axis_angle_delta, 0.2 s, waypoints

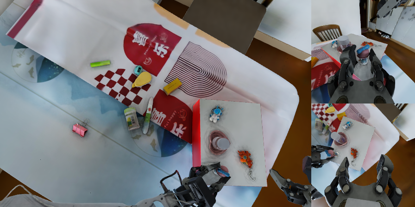R 528 -276 222, 50 53 -68, 73 -68 0, 87. L 435 -156 152, 88 -47 -2, -47 -88 0, 34. Camera 395 42 754, 20 11 -97, 50 -87 0

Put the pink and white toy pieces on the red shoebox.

right position: 0.0 0.0 0.0; rotation: 0.30 -0.93 0.22 0.1; gripper: 8.7
left position: 0.0 0.0 0.0; gripper: 5.8
